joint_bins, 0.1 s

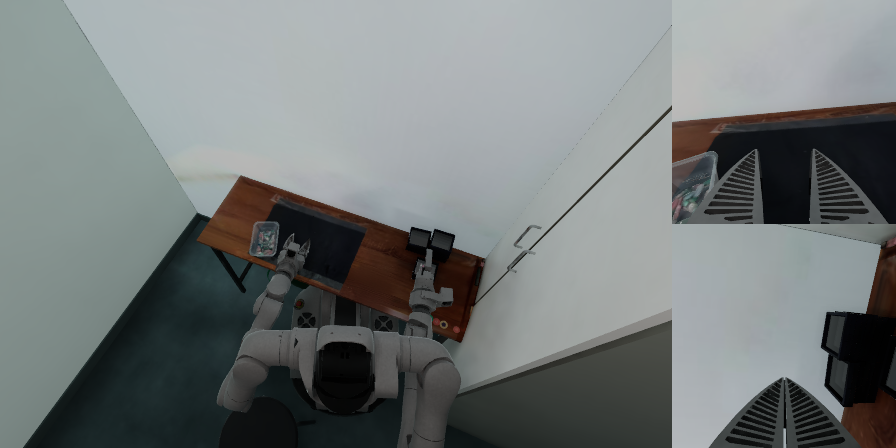R joints -142 6 -1 -153 80 7 -14, 424 -303 218, 97 -21 -14, -16 -6 -99, 0. L joints 112 21 1 -145 -10 52 3, 521 203 102, 89 -12 -44, -22 -96 -18, 59. Camera -182 3 1397, 52 4 -85, 5 -100 -1

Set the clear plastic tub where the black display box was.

128 128 128 128 128 128 128 0 125 124 125 128 128 135 131 112
